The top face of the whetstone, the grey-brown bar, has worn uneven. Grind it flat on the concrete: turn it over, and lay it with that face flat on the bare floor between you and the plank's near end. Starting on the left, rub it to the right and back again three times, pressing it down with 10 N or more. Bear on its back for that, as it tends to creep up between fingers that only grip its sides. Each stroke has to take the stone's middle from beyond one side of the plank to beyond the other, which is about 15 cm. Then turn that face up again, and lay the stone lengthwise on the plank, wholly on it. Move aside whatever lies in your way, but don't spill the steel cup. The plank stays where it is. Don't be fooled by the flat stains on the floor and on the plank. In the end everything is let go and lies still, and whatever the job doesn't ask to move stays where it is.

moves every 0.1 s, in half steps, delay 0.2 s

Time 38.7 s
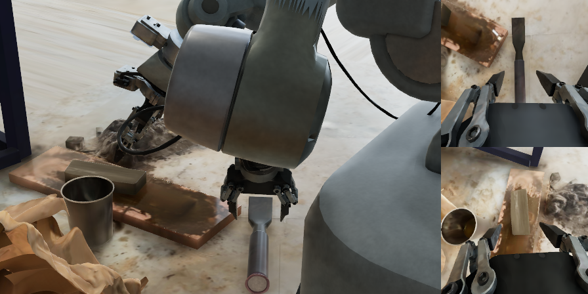C527 R460655538452586515530500595083e580573559 L518659489503590543600500493066e510557373

hold
hold
R489526506 L502526511
R479548512500498500500 L504546517
R481552514e458484514 L508550518500498500500
R485538513e461480518 L506540511
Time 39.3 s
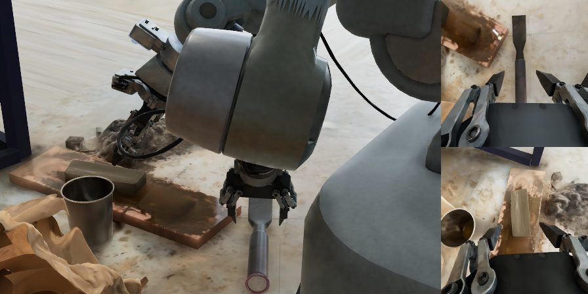C527 R458660539452586514529501596083e578572559 L518664491503590542600501493066e511559375

R485528511 L503532513e491514523
R487526505 L499526512e485512521
R489522504 L499522512
R489518504e474486509 L502518511
R491514504e473484513 L502514509
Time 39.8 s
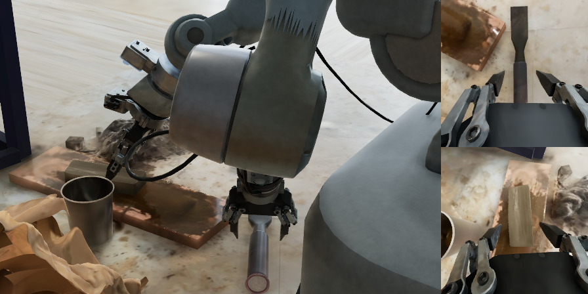C527 R455668541452587515529500596083e571570560 L518672493502591542600501494066e511563380

R491512506 L500512508
R493512503 L502514509
R494512501 L502514509
R494510501 L503510507e485504511
R496504501500500500460e487492505 L501504504500500498460e484500509
